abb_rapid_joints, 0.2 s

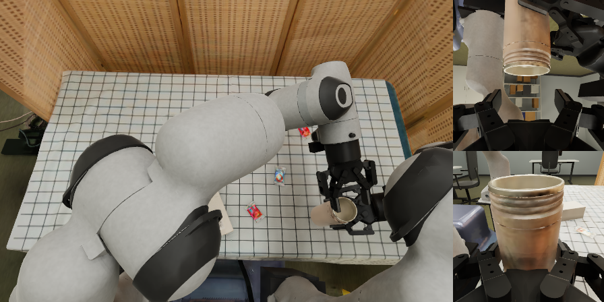R joints 6 22 -52 -141 41 78 138, 251 -316 148, -14 94 -30, 99 15 0, 63. L joints -38 35 -10 -86 -49 85 -98, 260 -317 266, -86 -26 -44, 29 -96 0, 68. Camera 149 -17 863, 36 1 -93, 5 -100 1
T_ROB_R: MoveAbsJ [5.9,22.4,-51.8,-140.5,41.3,77.5,137.5], vmax, fine, tool0;
T_ROB_R: g_MoveTo 62.9;
T_ROB_L: MoveAbsJ [-37.8,34.6,-10.1,-86.1,-49.3,84.6,-97.7], vmax, fine, tool0;
T_ROB_L: g_MoveTo 68.1;

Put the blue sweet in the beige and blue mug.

T_ROB_R: g_MoveTo 22.9;
T_ROB_L: MoveAbsJ [-38.0,28.5,-7.8,-87.4,-41.4,86.0,-95.8], vmax, fine, tool0;
T_ROB_L: g_MoveTo 67.7;
